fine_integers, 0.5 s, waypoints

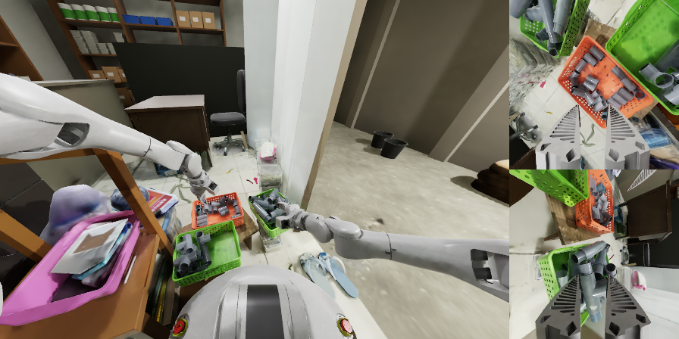R 582 -105 142, 75 32 -58, 57 15 81, 63. L 638 273 186, 37 1 -93, -82 47 -33, 65. Base. Camera 39 23 759, 84 0 -54, 0 -100 0
58186,-10474,14165,14346,19797,10787,6317,63778,27295,18585,-14469,23934,-2673,6516,0,0,0

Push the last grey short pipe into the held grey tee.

54498,-10473,21250,14421,19842,10659,6396,63777,27298,18583,-14481,23930,-2666,6594,0,0,-1
